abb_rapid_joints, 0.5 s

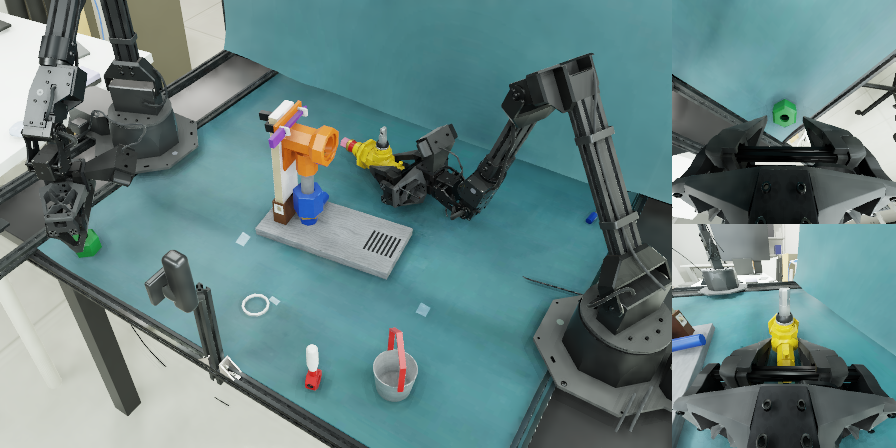R joints -26 40 33 -16 -69 7, 192 24 31, 22 97 -11, 98 -22 -1, 40. L joints -66 0 40 1 50 -109, -267 353 44, -1 0 -100, -74 -67 0, 61. Camera -682 -439 796, 61 40 -69, 55 -84 0
T_ROB_R: MoveAbsJ [-26.0,39.8,33.1,-15.7,-68.7,7.0], vmax, fine, tool0;
T_ROB_R: g_MoveTo 39.9;
T_ROB_L: MoveAbsJ [-66.1,0.4,39.7,1.1,49.7,-109.5], vmax, fine, tool0;
T_ROB_L: g_MoveTo 61.3;

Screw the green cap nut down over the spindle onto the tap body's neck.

T_ROB_R: MoveAbsJ [-26.0,39.6,33.3,-16.1,-68.3,7.3], vmax, fine, tool0;
T_ROB_R: g_MoveTo 0.0;
T_ROB_L: MoveAbsJ [-66.1,3.0,41.1,1.2,45.8,-109.6], vmax, fine, tool0;
T_ROB_L: g_MoveTo 61.4;
